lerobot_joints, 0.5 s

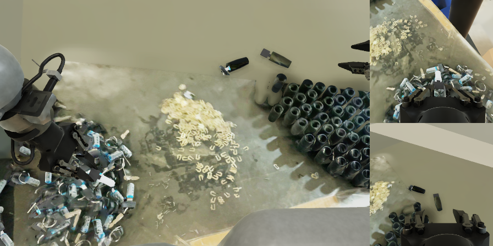R joints 44 3 -89 118 72 -26 -19, 474 -195 155, 49 59 -64, 76 -65 -1, 60. L joints 110 -9 -72 -115 -16 -3 87, 247 325 99, -18 -43 -89, -94 34 2, 21. Camera -2 219 839, 43 -9 -90, -4 -100 7
{"right_j1.pos": 44.5, "right_j2.pos": 2.6, "right_j3.pos": -89.2, "right_j4.pos": 118.1, "right_j5.pos": 72.3, "right_j6.pos": -26.3, "right_j7.pos": -18.7, "right_grip.pos": 67, "left_j1.pos": 110.0, "left_j2.pos": -9.2, "left_j3.pos": -72.3, "left_j4.pos": -115.4, "left_j5.pos": -15.8, "left_j6.pos": -3.0, "left_j7.pos": 86.5, "left_grip.pos": 23}

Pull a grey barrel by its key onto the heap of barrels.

{"right_j1.pos": 44.5, "right_j2.pos": 2.6, "right_j3.pos": -89.2, "right_j4.pos": 118.1, "right_j5.pos": 72.3, "right_j6.pos": -26.3, "right_j7.pos": -18.7, "right_grip.pos": 68, "left_j1.pos": 117.9, "left_j2.pos": -12.7, "left_j3.pos": -73.8, "left_j4.pos": -111.4, "left_j5.pos": -14.2, "left_j6.pos": -8.2, "left_j7.pos": 80.9, "left_grip.pos": 0}
